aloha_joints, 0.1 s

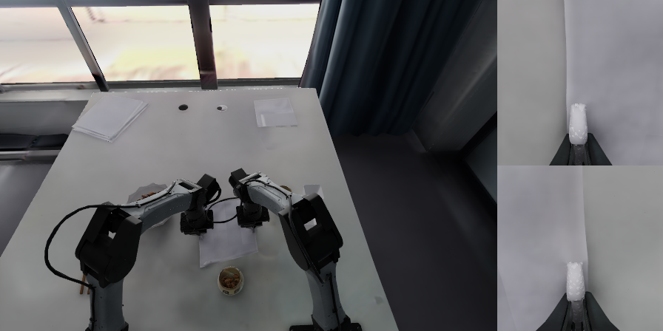R joints 29 120 87 -58 0 24, 337 -93 17, -1 -2 -100, 10 -100 1, 8. L joints -31 118 83 -57 0 -36, 319 87 16, -2 1 -100, 9 -100 -2, 8. Camera -71 -62 857, 63 -2 -78, -4 -100 0
[-0.546, 2.056, 1.448, -0.986, -0.007, -0.637, 0.08, 0.507, 2.097, 1.517, -1.009, 0.005, 0.410, 0.08]

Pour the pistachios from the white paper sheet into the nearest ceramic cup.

[-0.546, 2.056, 1.448, -0.986, -0.007, -0.637, 0.00, 0.507, 2.097, 1.517, -1.008, 0.005, 0.410, 0.00]
